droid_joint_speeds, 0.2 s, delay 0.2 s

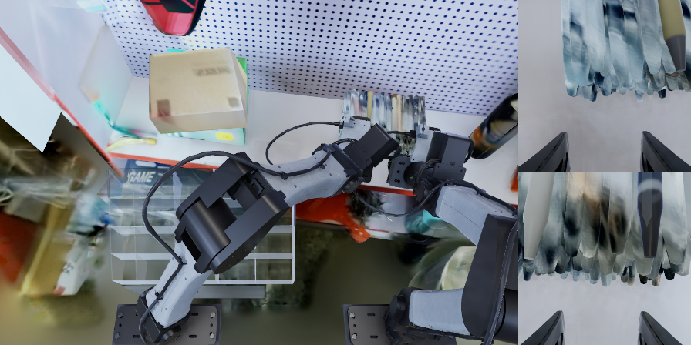R joints -13 85 31 2 -8 0, 339 -279 45, 64 1 -77, -12 -99 -11, 47. L joints -54 124 85 -17 -20 -37, 356 -158 50, 58 -22 -78, -22 -97 11, 46. Camera -30 34 798, 42 1 -91, 0 -100 -2

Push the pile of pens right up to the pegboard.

[-0.01, 0.11, 0.02, 0.04, -0.02, 0.01, 0.52, -0.01, 0.12, 0.05, 0.04, -0.02, 0.00, 0.53]
